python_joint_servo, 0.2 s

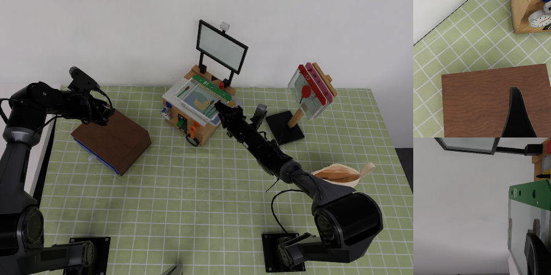R joints 19 94 -40 -24 -47 105, 400 -91 230, 80 60 -3, -3 -1 -100, 4. L joints 3 90 -80 -31 61 54, 380 236 241, 47 -45 -76, -64 -77 5, 30. Camera -9 4 851, 44 -8 -90, -2 -100 7
right.servo_j([0.333, 1.632, -0.691, -0.417, -0.822, 1.829])
right.gripper.move(0.004)
left.servo_j([0.060, 1.579, -1.394, -0.545, 1.064, 0.940])
left.gripper.move(0.030)

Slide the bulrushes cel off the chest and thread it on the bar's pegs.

right.servo_j([0.276, 1.688, -0.703, -0.461, -0.906, 1.838])
right.gripper.move(0.000)
